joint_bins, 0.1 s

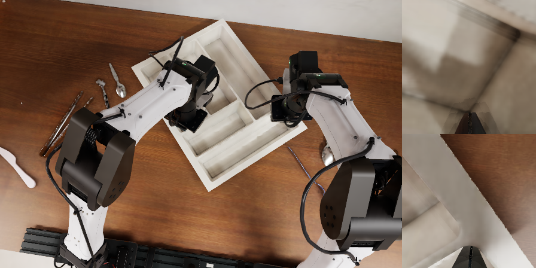R joints 8 124 93 -51 2 1, 438 -195 40, 12 -3 -99, 11 -99 4, 0. L joints -26 129 99 -67 0 0, 364 82 33, -13 4 -99, -42 -91 2, 0. Camera 152 6 747, 26 4 -96, 15 -99 0

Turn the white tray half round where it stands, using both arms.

127 131 133 125 127 128 0 127 128 128 128 129 128 0
